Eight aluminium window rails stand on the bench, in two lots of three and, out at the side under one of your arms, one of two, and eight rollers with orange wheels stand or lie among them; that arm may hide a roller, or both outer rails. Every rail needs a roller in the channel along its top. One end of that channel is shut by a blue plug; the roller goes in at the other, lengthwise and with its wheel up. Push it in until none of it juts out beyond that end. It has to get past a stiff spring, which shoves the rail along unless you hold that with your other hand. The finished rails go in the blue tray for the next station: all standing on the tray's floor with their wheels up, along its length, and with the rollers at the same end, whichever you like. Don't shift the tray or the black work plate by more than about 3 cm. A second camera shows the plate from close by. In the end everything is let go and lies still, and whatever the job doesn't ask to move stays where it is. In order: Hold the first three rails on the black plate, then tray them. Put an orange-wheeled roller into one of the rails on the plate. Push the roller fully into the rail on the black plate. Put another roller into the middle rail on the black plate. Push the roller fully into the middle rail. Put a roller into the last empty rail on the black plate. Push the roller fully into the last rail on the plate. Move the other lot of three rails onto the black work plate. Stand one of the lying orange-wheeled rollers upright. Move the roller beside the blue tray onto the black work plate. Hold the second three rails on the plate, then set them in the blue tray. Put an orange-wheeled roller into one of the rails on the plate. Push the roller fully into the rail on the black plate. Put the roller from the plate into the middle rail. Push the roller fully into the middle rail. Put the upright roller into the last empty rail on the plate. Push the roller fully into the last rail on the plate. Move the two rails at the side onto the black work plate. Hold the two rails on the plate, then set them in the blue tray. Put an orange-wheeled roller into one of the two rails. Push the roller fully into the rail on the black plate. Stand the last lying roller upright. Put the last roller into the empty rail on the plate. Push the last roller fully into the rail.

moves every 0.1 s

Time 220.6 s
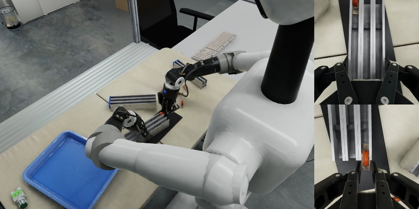C548 R505709423487598487436502577023e579639437 L483709395534590529435500576064e466627326

R516504513
R508502505500499500483e504492506
R503501500500499500483e500493504
R500498502501500500491
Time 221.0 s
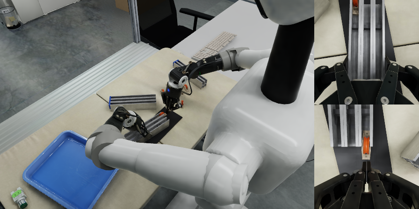C548 R508710425488598487435502576003e582637439 L483709395534590529435500576064e466627326

hold
hold
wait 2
R494500495
R490500492
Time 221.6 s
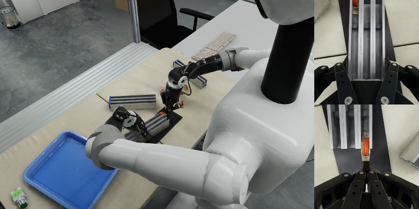C548 R507709425488598488436501576001e581637439 L483709395534590529435500576064e466627326

R489500490
R491500493
R493500494
R493500492
